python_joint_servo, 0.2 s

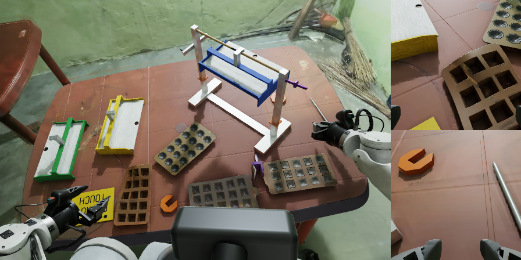R joints -63 -28 41 -92 77 17 -7, 539 -263 53, 76 31 -57, 25 -95 -18, 30. L joints 131 -75 -151 -121 -9 30 -71, 248 415 125, 75 -29 -59, -36 -93 1, 82. Camera -4 -11 851, 54 17 -82, 9 -99 -14
right.servo_j([-1.093, -0.490, 0.714, -1.609, 1.339, 0.290, -0.117])
right.gripper.move(0.030)
left.servo_j([2.290, -1.307, -2.631, -2.115, -0.158, 0.518, -1.235])
left.gripper.move(0.082)

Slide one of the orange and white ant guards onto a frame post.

right.servo_j([-0.889, -0.724, 0.547, -1.385, 1.260, 0.291, -0.165])
right.gripper.move(0.029)
